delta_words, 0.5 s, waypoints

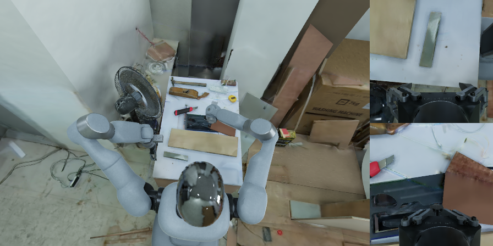R 210 1294 719, 7 95 29, 97 1 -25, 0. L -157 1243 454, 14 99 0, 0 0 -100, 101. Camera 1343, 2 88 48, 100 -2 0

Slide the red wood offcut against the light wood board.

R right 2 down 3 near 1 tipaway 0 L right 0 tipaway 0 open 1
